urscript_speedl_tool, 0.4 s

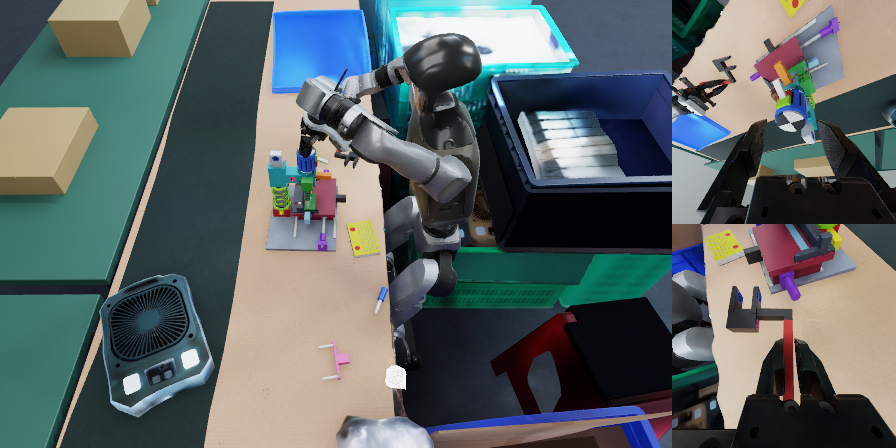R 17 895 989, -22 65 -73, -94 6 34, 10. L -49 692 759, -17 96 21, -53 8 -84, 56. Camera 948, 0 79 61, 100 0 0

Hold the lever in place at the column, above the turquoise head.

speedl(in_tool([0.037, -0.025, 0.033, 0.05, 0.17, 0.08]), a=5) # right
rq_move(255) # right
speedl(in_tool([0.014, 0.006, -0.010, 0.18, 0.02, -0.10]), a=5) # left
rq_move(81) # left
